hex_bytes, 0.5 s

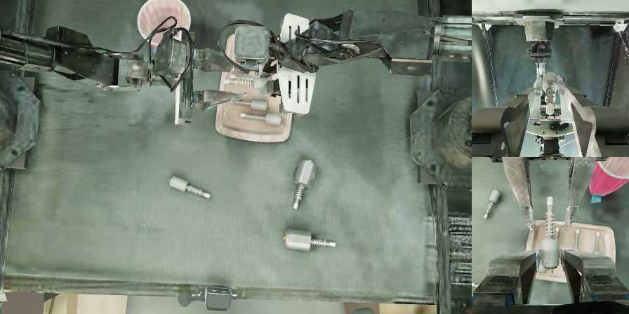R 50 756 268, -47 88 1, 3 0 100, 21. L 10 753 269, 99 14 -3, 3 1 100, 34. Camera 930, 0 98 19, 100 0 0

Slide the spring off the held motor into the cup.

800800800800800800D668037FA7FD800800800F88
